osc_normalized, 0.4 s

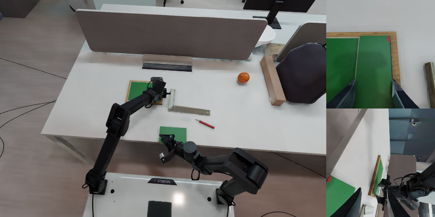R 240 11 96, 55 80 -24, 14 20 97, 39. L 590 71 27, 71 2 -70, 3 -100 0, 52. Camera -101 -7 934, 53 3 -85, 7 -100 1

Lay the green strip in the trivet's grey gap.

[0.000, 0.000, 0.000, 0.000, 0.000, 0.000, 0.09, 0.002, 0.000, 0.000, -0.001, -0.004, 0.001, -0.52]
